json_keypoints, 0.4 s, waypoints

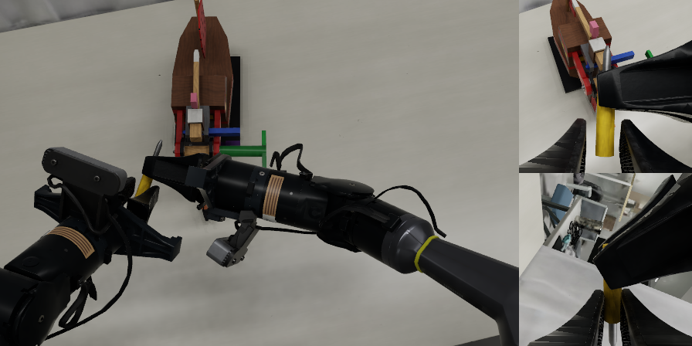R 315 104 277, 39 91 -9, -23 20 95, 11. L 291 128 273, 61 -40 -68, -49 -87 6, 23. Camera 76 18 904, 33 -4 -94, -13 -99 0
{"right": {"points": [267.8, -5.7, 288.5, 318.6, 101.0, 262.4, 311.5, 107.1, 291.9]}, "left": {"points": [217.4, 175.7, 354.6, 280.4, 109.4, 273.9, 301.8, 147.0, 271.4]}}

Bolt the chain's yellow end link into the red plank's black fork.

{"right": {"points": [267.8, -5.7, 288.6, 317.4, 102.0, 267.6, 312.8, 106.0, 286.6]}, "left": {"points": [216.7, 175.6, 353.8, 285.3, 119.3, 272.4, 295.2, 136.7, 271.1]}}
